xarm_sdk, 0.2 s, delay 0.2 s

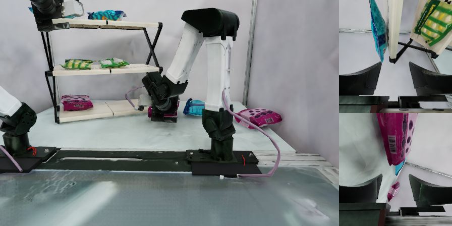R 316 -166 74, 89 -9 -44, 44 -5 90, 84. L 274 317 431, 95 24 -22, -18 -19 -96, 84. Camera -605 -178 324, 96 4 -28, 4 -100 0
right.set_servo_cartesian([316.2, -165.6, 74.4, 116.0, -0.6, 84.2])
right.set_gripper_position(850)
left.set_servo_cartesian([274.1, 317.1, 430.9, -103.0, -8.0, -74.1])
left.set_gripper_position(849)

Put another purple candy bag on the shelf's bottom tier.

right.set_servo_cartesian([327.5, -119.2, 63.4, 111.9, -1.3, 84.1])
left.set_servo_cartesian([256.5, 362.4, 401.3, -102.5, -13.9, -70.1])
left.set_gripper_position(850)
